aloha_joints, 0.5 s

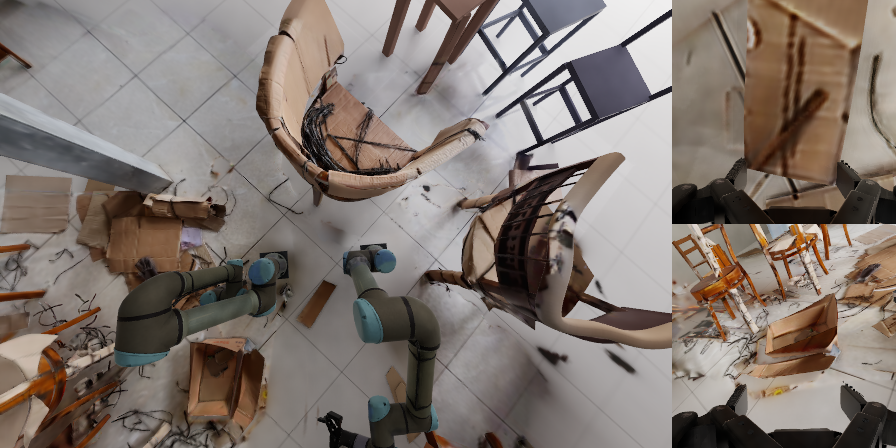R joints 89 -106 -92 -57 34 -80, -621 65 522, -12 83 -54, 92 -11 -38, 88. L joints 176 -57 157 -190 -91 69, -116 564 55, 0 0 -100, -31 95 0, 83. Camera 118 -27 1323, 9 -5 -99, -7 -100 4
[3.071, -0.995, 2.747, -3.323, -1.580, 1.198, 0.95, 1.550, -1.852, -1.602, -1.000, 0.598, -1.399, 1.00]

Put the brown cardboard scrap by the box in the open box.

[3.325, -1.494, 2.518, -2.598, -1.581, 1.306, 0.83, 1.550, -1.852, -1.602, -1.000, 0.598, -1.399, 1.00]
